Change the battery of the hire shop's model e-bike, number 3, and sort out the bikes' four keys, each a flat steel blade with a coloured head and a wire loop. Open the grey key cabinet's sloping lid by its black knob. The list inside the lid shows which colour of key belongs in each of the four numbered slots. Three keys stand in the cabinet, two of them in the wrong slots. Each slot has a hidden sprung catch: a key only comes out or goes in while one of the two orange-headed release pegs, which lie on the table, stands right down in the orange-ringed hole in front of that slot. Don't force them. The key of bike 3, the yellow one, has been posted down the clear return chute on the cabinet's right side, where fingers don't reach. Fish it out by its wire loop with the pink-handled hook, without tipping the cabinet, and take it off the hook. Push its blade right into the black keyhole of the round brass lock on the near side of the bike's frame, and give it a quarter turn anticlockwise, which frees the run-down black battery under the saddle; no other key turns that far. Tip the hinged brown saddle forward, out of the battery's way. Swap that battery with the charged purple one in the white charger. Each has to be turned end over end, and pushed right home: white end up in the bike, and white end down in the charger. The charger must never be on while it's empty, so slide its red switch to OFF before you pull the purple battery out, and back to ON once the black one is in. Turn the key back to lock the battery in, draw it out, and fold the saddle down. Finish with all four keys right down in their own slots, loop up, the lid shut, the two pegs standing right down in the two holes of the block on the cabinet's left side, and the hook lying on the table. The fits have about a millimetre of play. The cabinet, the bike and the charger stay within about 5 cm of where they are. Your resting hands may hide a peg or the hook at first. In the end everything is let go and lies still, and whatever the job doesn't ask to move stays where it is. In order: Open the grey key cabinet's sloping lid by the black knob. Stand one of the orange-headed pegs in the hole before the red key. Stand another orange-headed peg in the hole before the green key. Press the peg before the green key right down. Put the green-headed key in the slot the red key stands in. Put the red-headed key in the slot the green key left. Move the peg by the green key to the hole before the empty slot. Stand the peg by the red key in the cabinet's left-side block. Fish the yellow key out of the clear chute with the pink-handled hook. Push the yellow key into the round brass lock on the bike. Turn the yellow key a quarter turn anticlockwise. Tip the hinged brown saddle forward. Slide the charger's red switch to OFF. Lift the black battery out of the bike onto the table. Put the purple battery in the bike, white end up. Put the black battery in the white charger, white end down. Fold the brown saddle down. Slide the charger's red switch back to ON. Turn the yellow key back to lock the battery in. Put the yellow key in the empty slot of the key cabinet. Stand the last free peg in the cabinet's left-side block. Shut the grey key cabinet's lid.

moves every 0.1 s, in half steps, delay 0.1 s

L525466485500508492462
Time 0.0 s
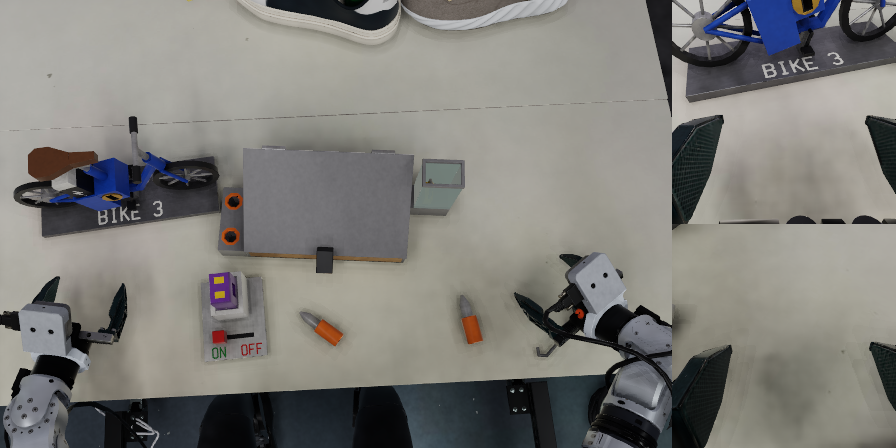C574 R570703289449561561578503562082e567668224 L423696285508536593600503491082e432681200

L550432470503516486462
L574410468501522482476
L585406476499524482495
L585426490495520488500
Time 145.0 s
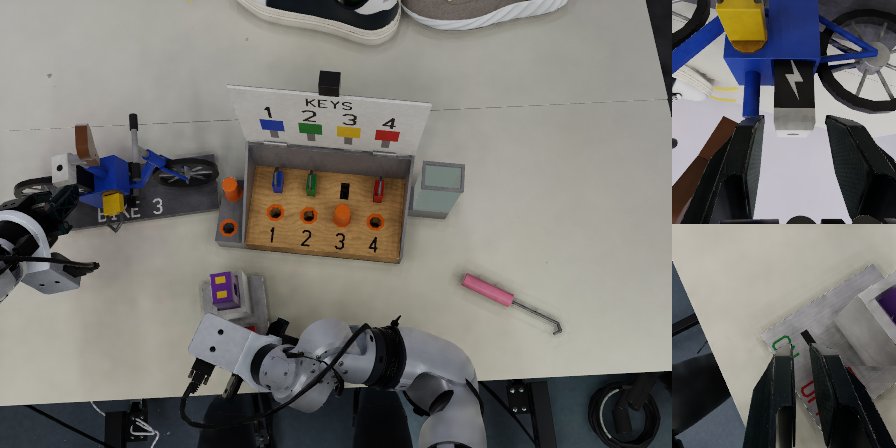C574 R465699263438575523535501594020e530674256 L417680311509568573405527486035e414644234

R452458460508456506530 L496530532498500502500
R451452483506458500517 L493520520
R452448506504462494507e460414546 L492510508
R467464514500478494500e476426537 L496504500
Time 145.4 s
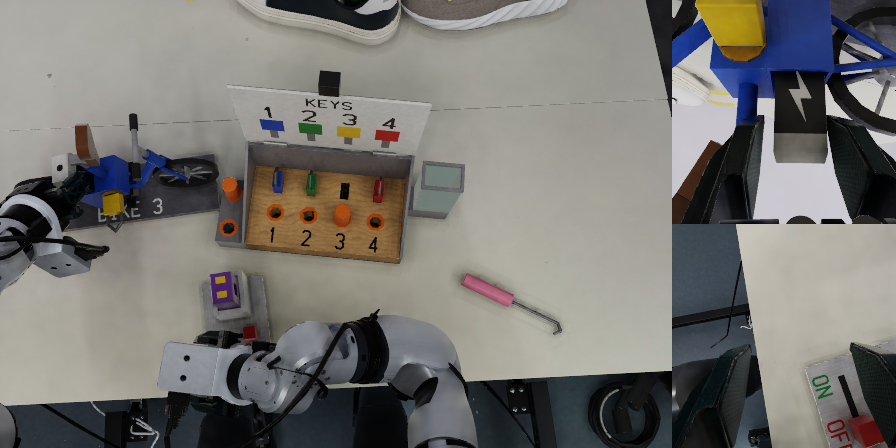C574 R457691257431571508508497600059e524668261 L417684316509568572405527486035e417647239

R486470533499484486500 L500502500500500502465
R501472550497484480500 L500500500500500500465
R505470560501488480500 L500500500500500500475
R519476561499492474500 L500500500500500500475
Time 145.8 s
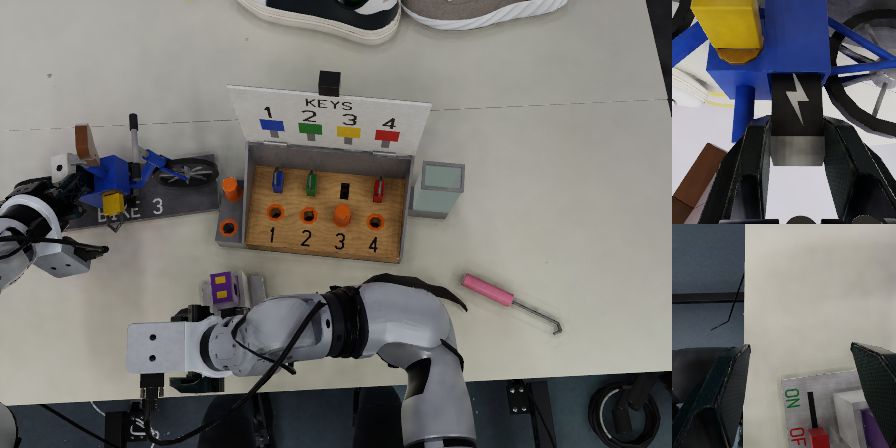C574 R454683262436577499493495600059e521652267 L417684316509569572405527486026e417647239

R535478566500494468500e498404502 L498500500500500500475
R531482560501498474500
R537496554499500472500
R545502552498498466500
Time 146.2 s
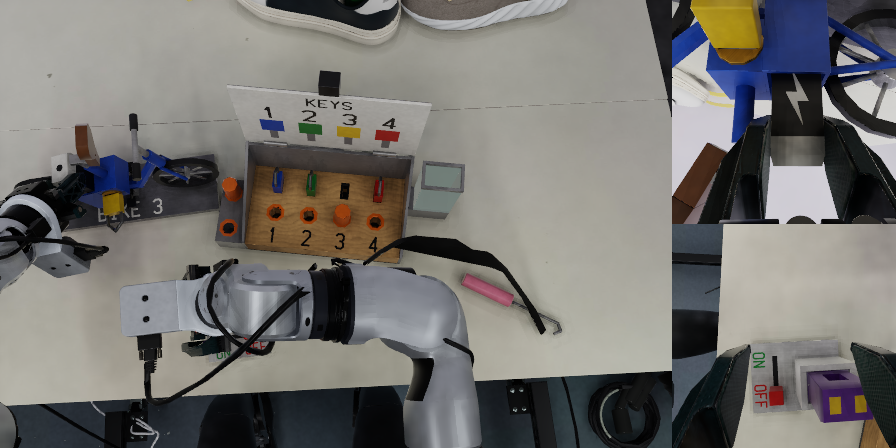C574 R458679270450587496485497599059e519637267 L417684316509569572405527486026e417647239

R557512565502500458500 L498492500
R561528565502502456500 L496484500
R542524546503502472500 L494476500
R522512533505504486500 L492472498
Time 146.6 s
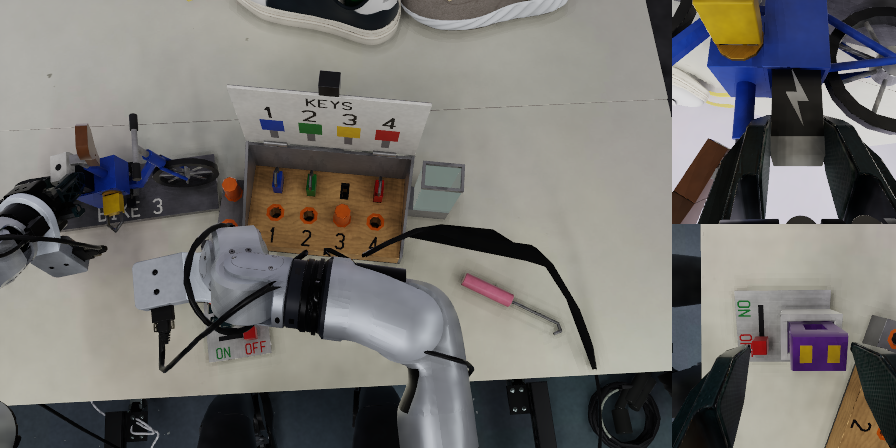C574 R467682277472596493482502598059e516630265 L416683315509569572405527486026e417647240

R507500518 L490472497
R503496518504506500500 L490472497
R503494516 L488462499
R501494516 L486456499
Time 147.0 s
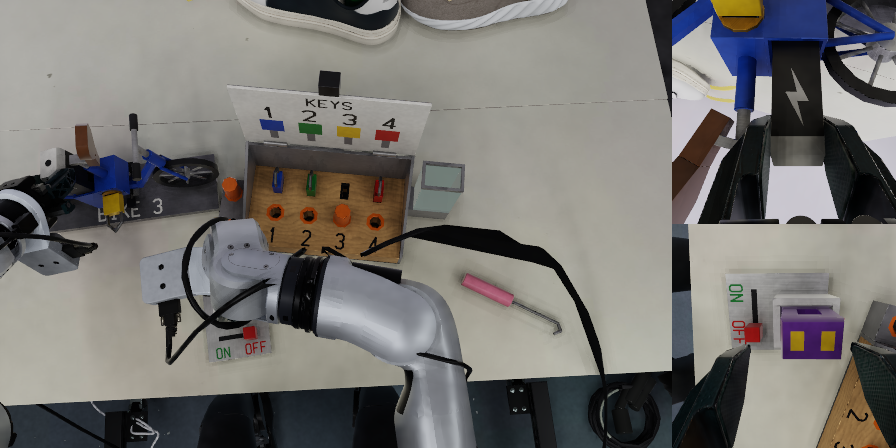C574 R468683279475597493482502598059e515630265 L415678315509569572405527486026e417644240

R501496512 L486458497
R502496508 L490474497
L490478497
L492480498
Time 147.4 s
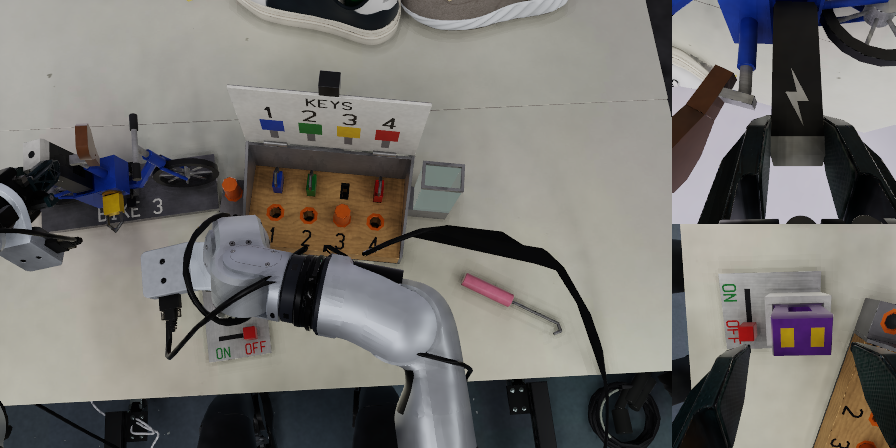C574 R468682280475597495484501599059e515630265 L413672315509569572405527486026e417641241

L492476500
L492480498
L492482498
L494484500
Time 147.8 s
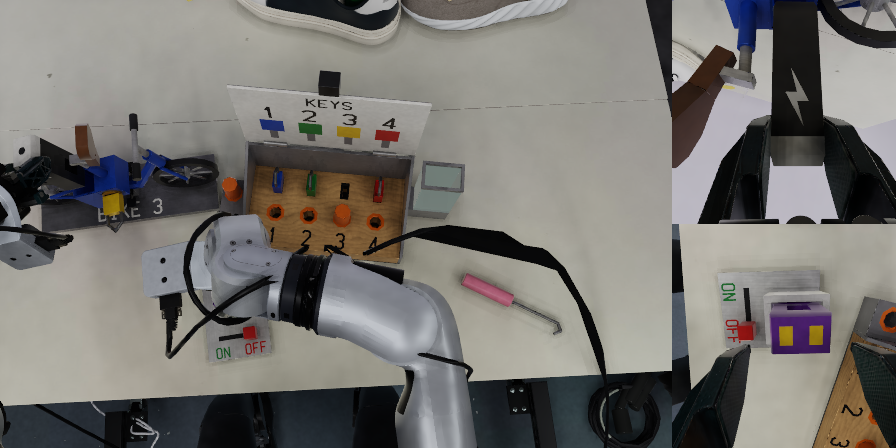C574 R469682280475597495484501599059e515630265 L412669315509569572405527486026e418640241

L494482500
L496488500
L500496500
hold
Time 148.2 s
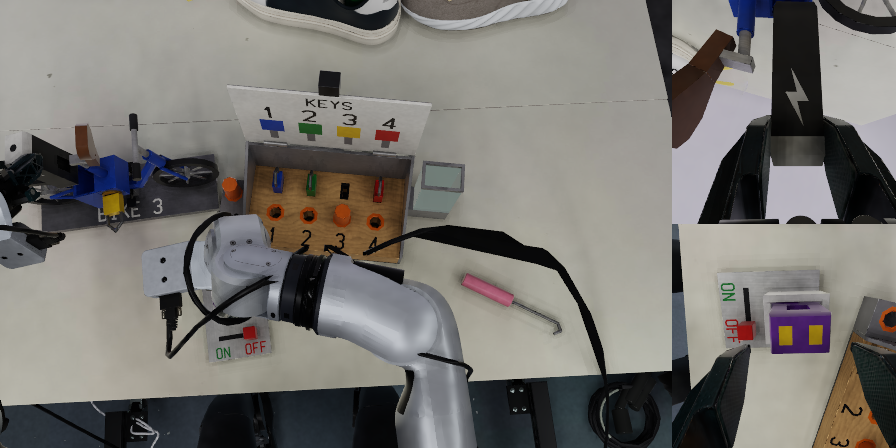C574 R469682281475597495484501599059e515630265 L411667315508569572405526485026e418638242

hold
L504496502
L502496502
hold
hold
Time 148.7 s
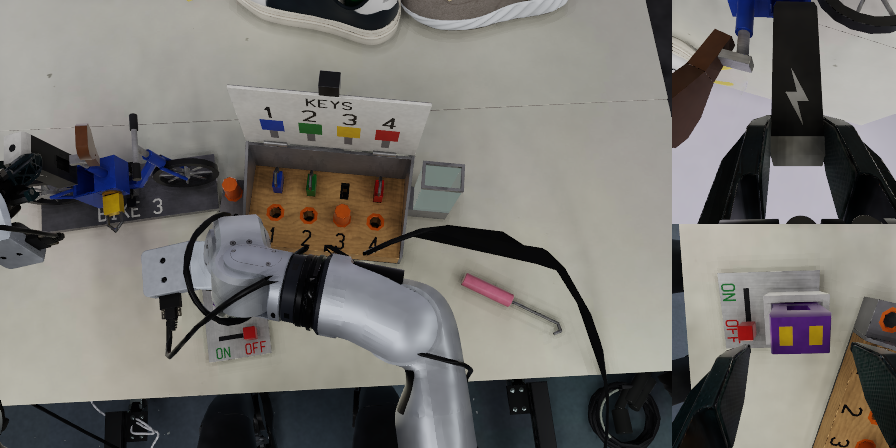C574 R469682280475597495484501599059e515630265 L411666315508569572405527485026e418638242

hold
hold
R496516500
R492534500500498502500
R488546497
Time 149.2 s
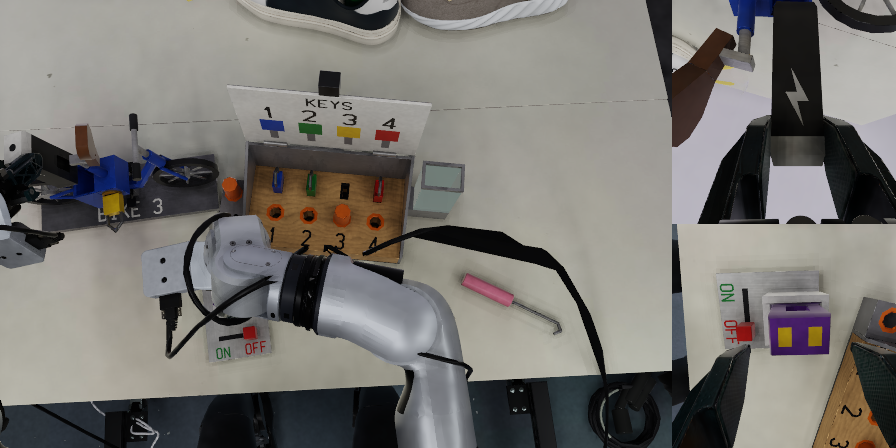C574 R468684281475597495484501599059e515631265 L411666315508569572405527486026e418638242

R486548497502498504500
R492530500
R496514498
R496504496500498502460
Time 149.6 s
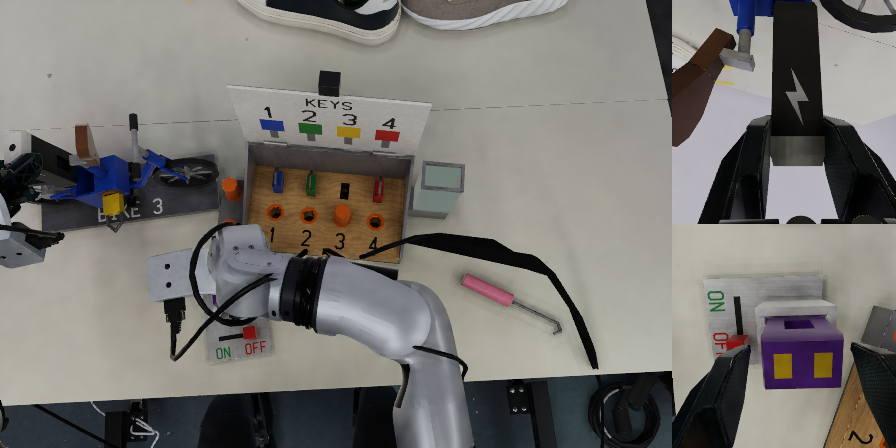C574 R467690281473596496484500599059e515635266 L411666315508569572405527486026e418638242

R496504496498498500460
R498504496498498500460
R498502498498500500463
R498502498500500500463
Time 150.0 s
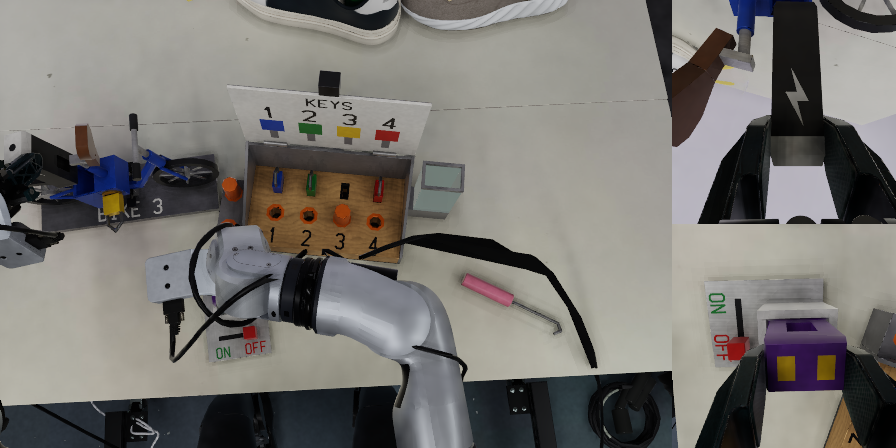C574 R467690280473596496484500599038e515635266 L411666315508569572405527486026e418638242

R500504498500500500463
R498502498
R498502496
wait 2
R500494498
R500484498
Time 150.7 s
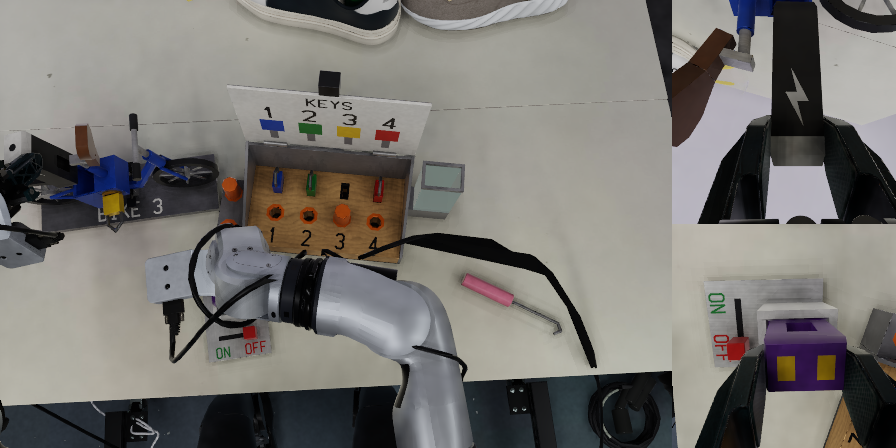C574 R467690280473596496484499599038e515635266 L411666315508569572405527486026e418638242

R500476498
R500470500
R500468500
R500466502
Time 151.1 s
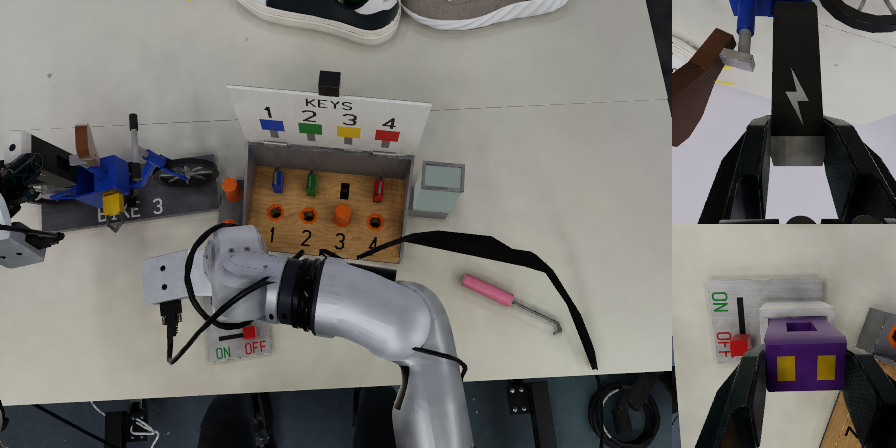C574 R467687280474596497483499598038e515633266 L411666315508569572405527486026e418638242

R500450502
R500436502
R502428502
R502428502
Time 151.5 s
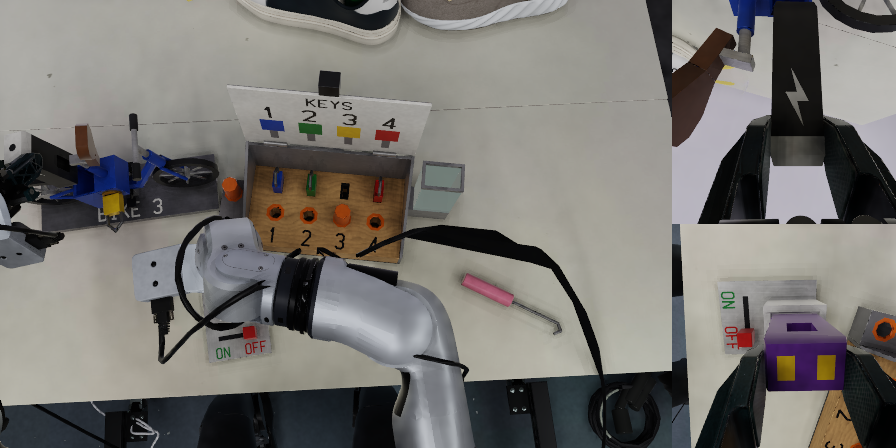C574 R466680280474596497482498598038e514629265 L411666315508569572405527486026e418638242

R502450504
R504474504
R507484510499514512490
R509480514499524524490
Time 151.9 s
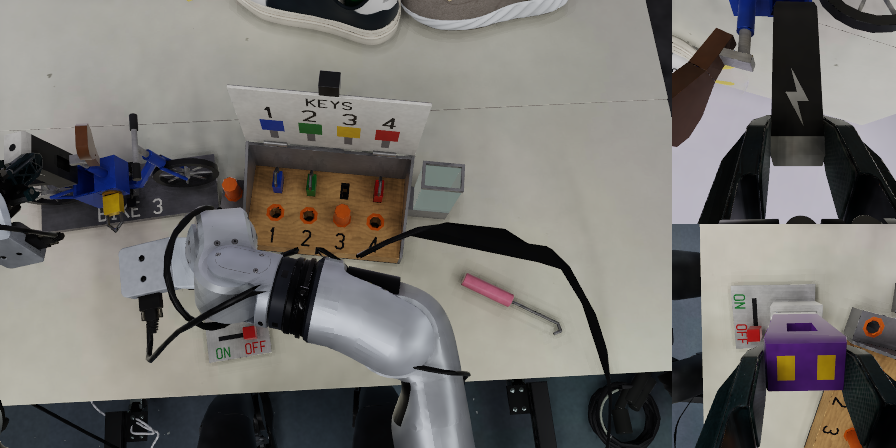C574 R466673280472596496483499599038e515625263 L411666315508569572405527486026e418638242

R511474511496530534490
R508470504496528538490
R512466509498526540490
R514462509498524540490
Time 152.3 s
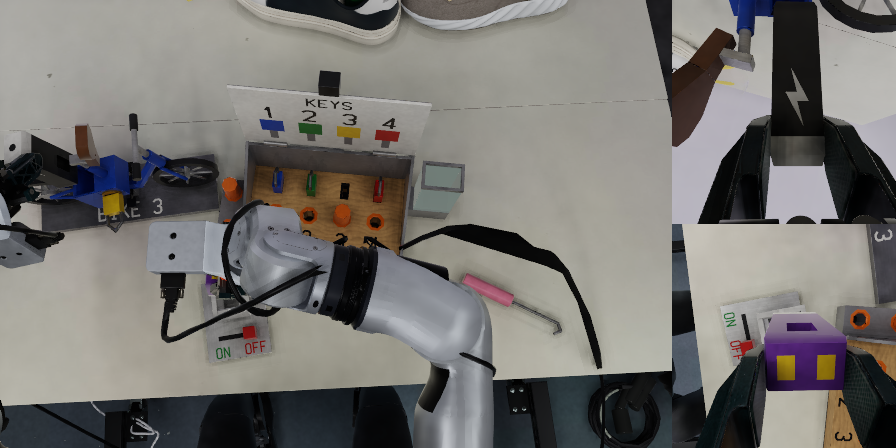C574 R469671283455589501501499600038e525629266 L411666315508569572405527486026e418638242

R518460509498522540490
R520458509496520542490
R525462511496520538490 L512498471496498498490
R520464507498514536490 L521494443492496494490
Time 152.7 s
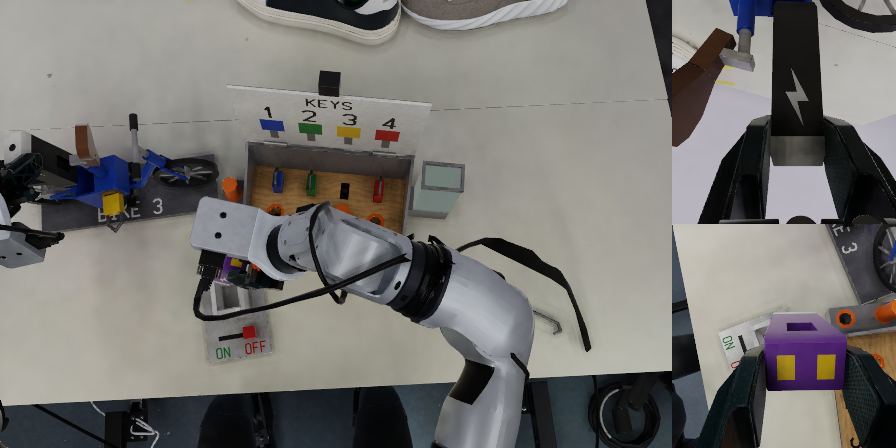C574 R473668286437577508518505598038e536636266 L411667314508569572405526485026e418638241

R514464505500510532490 L539484434493500488490
R522464507500512536490 L565484447487498477490
R531462512500516540490 L576490454479492471490
R520464507502510530490 L564494471485496475490
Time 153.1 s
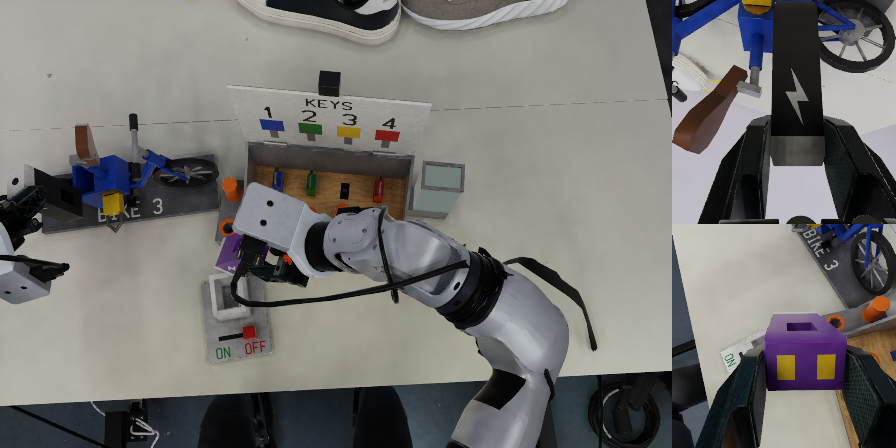C574 R479665289425565514528512595038e546642263 L416666304508575566407530478026e414638233

R520458507504508532490 L563498475483492475490
R528460509502510536490 L567510475477488475490
R529468512500510530490 L559506481481490477490
R528464509502510532490 L559512481479490477490
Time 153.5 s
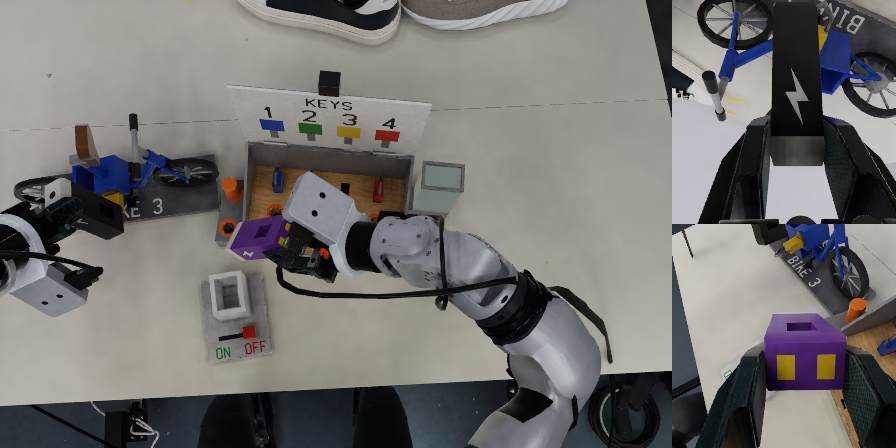C574 R485663291417552521535518592038e555647258 L427666300516579559413540470026e414637232

R533460512502510536490 L565516481475488477490
R530466510502510530490 L559512485479492479490
R530462510504508532490 L559514485477490479490
R539462512504510536490 L565516485475486479490
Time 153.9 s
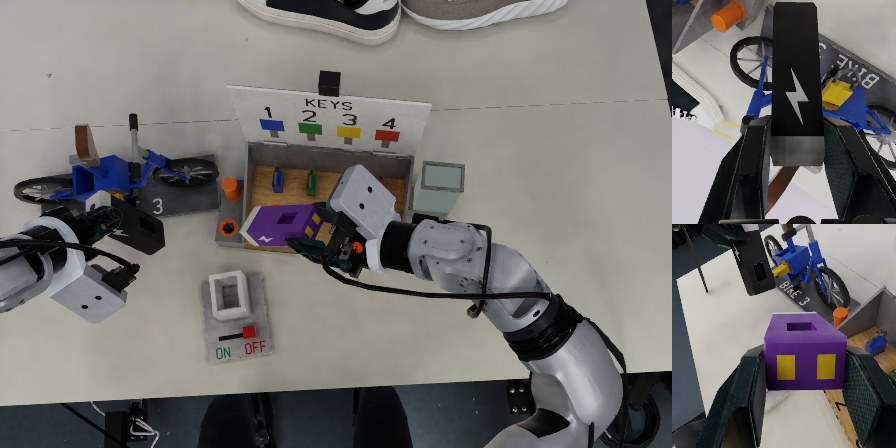C574 R490660294411538528539526589038e560650252 L437668297522584550421545459026e414638234

R537466514504510530490 L559514487479490481490
R537464514506510532490 L557514485479488481490
R547462516506512536490 L563516483475486479490
R541468514506510530490 L559512485479490481490
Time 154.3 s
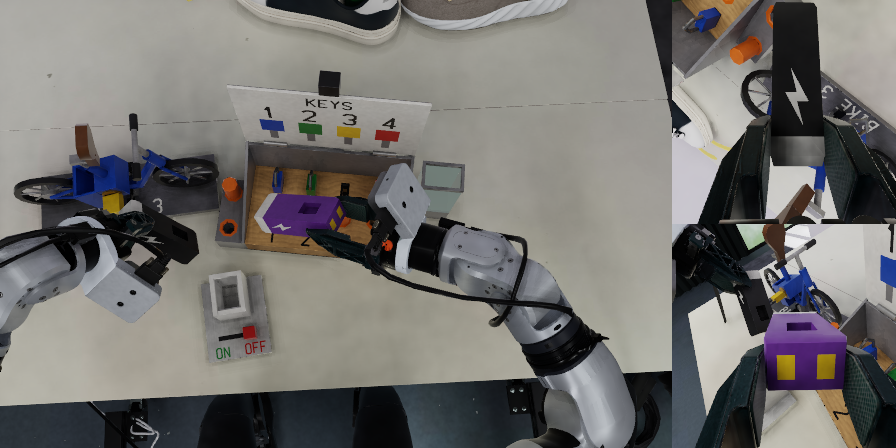C574 R497659296409522534540534585038e564654246 L447671295528587540429547447026e416640237

R543464514506510530490 L559516483479488483490
R549466515506510534490 L563520481475486481490
R545474512504510530490 L559516483479490483490
R549470515508512530490 L557518483477488483490
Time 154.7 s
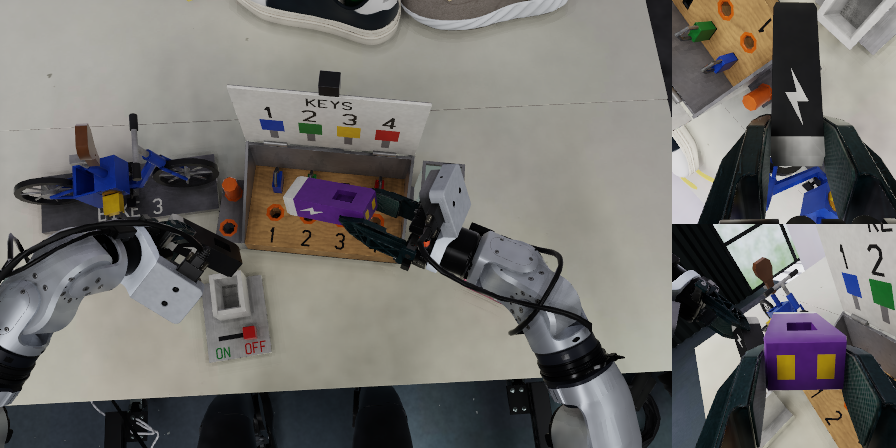C574 R506658300410507542541542581038e566657240 L459674292535588531439547436026e418643241

R552470511508510534490 L559524481475486483490
R548472510506510530490 L555522481479488485490
R550470511506510530490 L553522479479486485490
R554474509506512534490e495530484 L561524477477486483490
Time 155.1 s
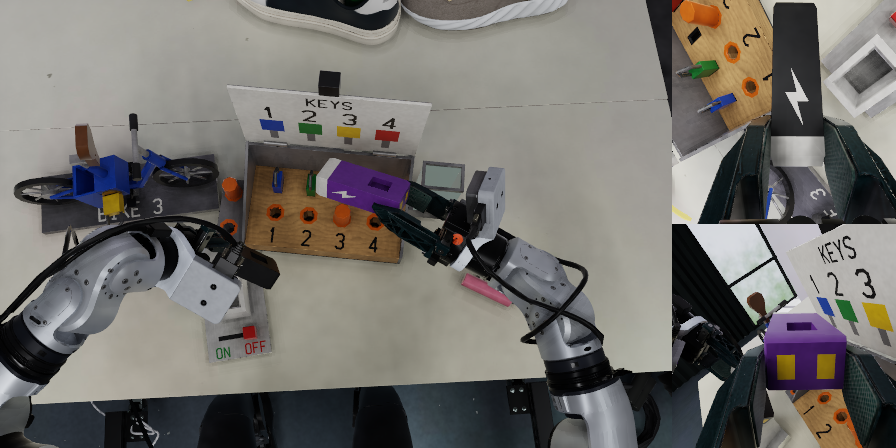C574 R514656302414491549540548578038e567661236 L469678289541588521449542425026e421646246

R550478507504510530490e493530486 L559524479479490485490e519510523
R528478501507506518490 L557526477477488485490e521510523
R512480497508500504490 L561526475475486485490
R500486494 L561526473477490485490
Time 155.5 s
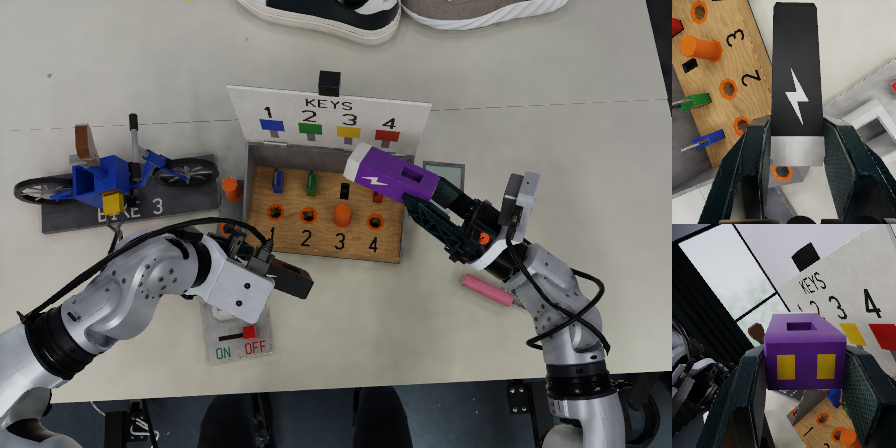C574 R521655304419479555538553576038e566665234 L479682285548587513459536416026e424648250

R500486494 L557524475477488487490
R498486494 L561526473477486485490
R498486494 L557524473477488487490
R498488496 L559522473477486487490
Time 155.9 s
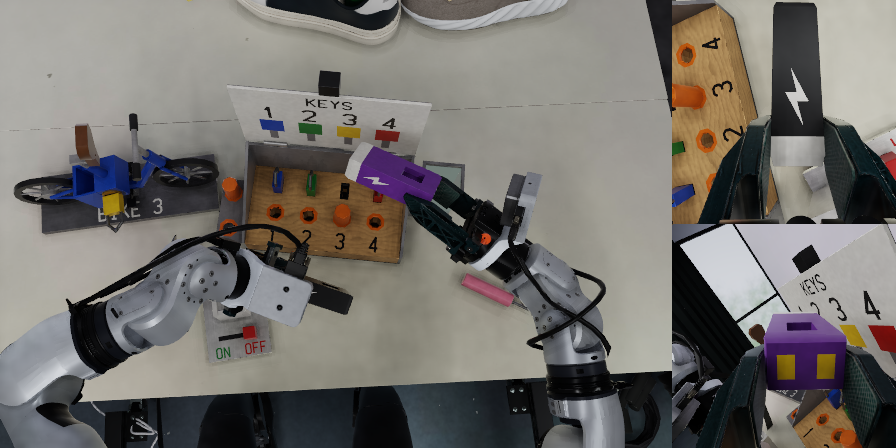C574 R521655304419478555538553576038e566665234 L490687281555583505468526409026e430653254

R496490496 L564522471477484485490
R498494498 L559522473477486485490
R500496498 L559520473479486485490
L563518473479484485490
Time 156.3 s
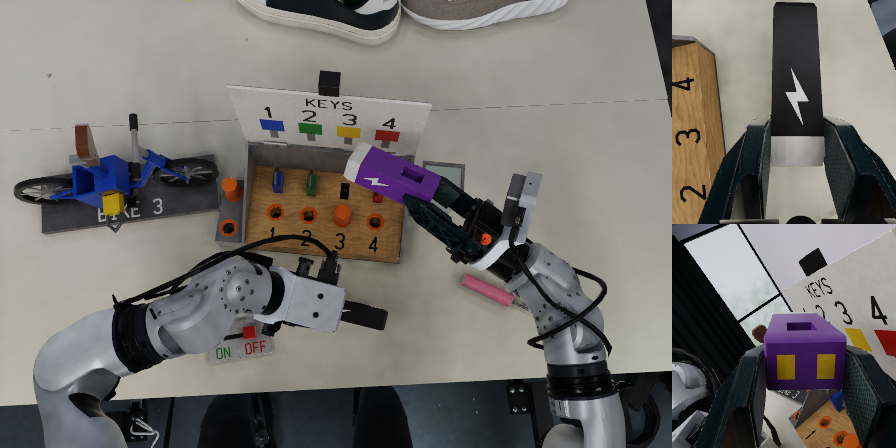C574 R521654304419477554537551577038e566665235 L501691275561579498478515404026e437660256

L561516473479486485490
Re494510502 L549518478483488489490
Re494510502 L539522486486488491490
L535520484488492491490
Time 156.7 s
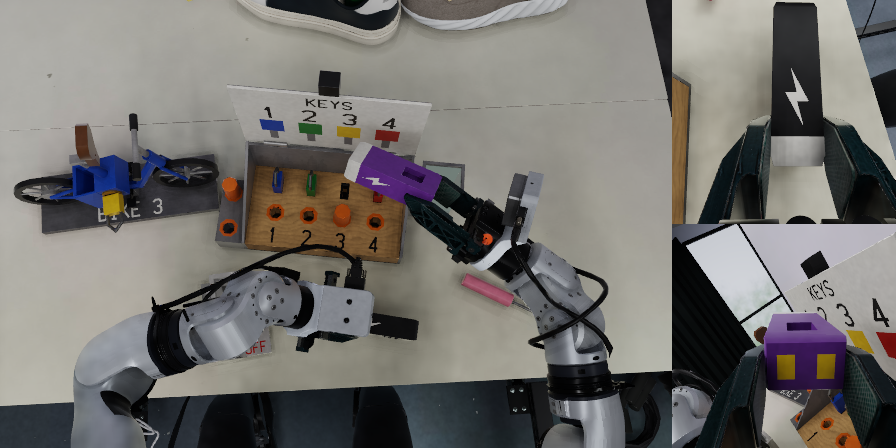C574 R521653303419476554536552578038e566665235 L511696271566575494487504401026e444666256

R498504500 L531516486490494492490
R498504500 L523508489494498492490
L514510493496500494490
L508510494
